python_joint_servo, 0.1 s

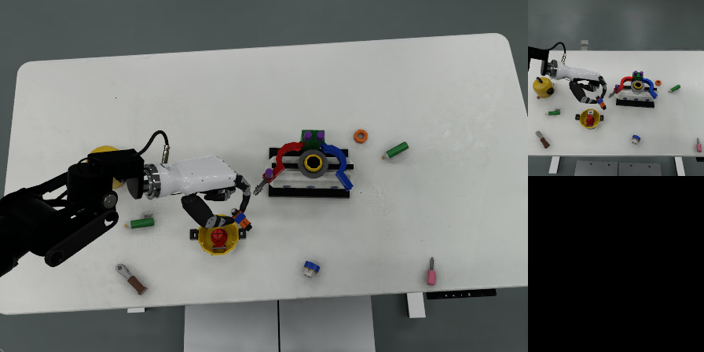R joints 8 -104 53 94 -47 15 23, 349 -397 277, 12 80 -59, 98 -19 -6, 25, tips -42 127 187, -45 172 205, -49 122 151, -69 128 142, -89 134 133. L joints -86 43 17 -88 58 -19 -22, 336 72 171, -54 -59 -60, 71 -70 4, 17, tips 37 101 197, 41 155 210, 44 111 155, 65 115 148, 87 119 142. Camera 158 27 959, 30 0 -95, 0 -100 0
right.servo_j([0.145, -1.822, 0.920, 1.641, -0.820, 0.269, 0.407])
right.gripper.move(0.025)
right.move_thumb(-0.042, 0.127, 0.187)
right.move_index(-0.045, 0.172, 0.205)
right.move_middle(-0.049, 0.122, 0.151)
right.move_ring(-0.069, 0.128, 0.142)
right.move_little(-0.089, 0.134, 0.133)
left.servo_j([-1.493, 0.752, 0.295, -1.535, 1.016, -0.327, -0.392])
left.gripper.move(0.017)
left.move_thumb(0.037, 0.101, 0.197)
left.move_index(0.041, 0.155, 0.210)
left.move_middle(0.044, 0.111, 0.155)
left.move_ring(0.065, 0.115, 0.148)
left.move_little(0.087, 0.119, 0.142)

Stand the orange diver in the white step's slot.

right.servo_j([0.161, -1.813, 0.923, 1.643, -0.822, 0.270, 0.402])
right.gripper.move(0.030)
left.servo_j([-1.497, 0.745, 0.289, -1.530, 1.184, -0.289, -0.428])
left.gripper.move(0.000)
